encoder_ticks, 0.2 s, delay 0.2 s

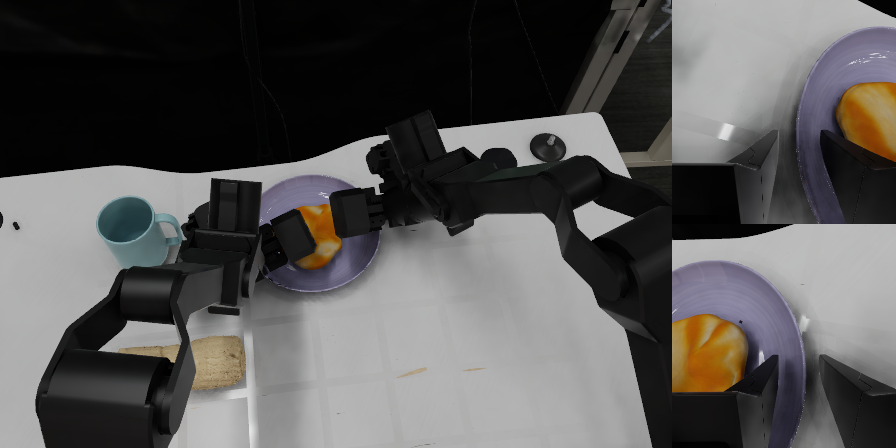R joints 14 135 79 0 -10 14, 506 -91 27, 50 30 -81, 14 -95 -27, 28. L joints -19 129 70 4 -3 -31, 474 94 26, 55 -13 -82, 15 -96 25, 29. Camera 33 77 801, 51 -12 -85, -23 -97 0
2210,3578,2952,2043,1939,2204,28,1830,3518,2844,2090,2011,1695,29

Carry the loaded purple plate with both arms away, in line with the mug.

2206,3528,2932,2011,1934,2201,26,1833,3462,2823,2056,2014,1691,25
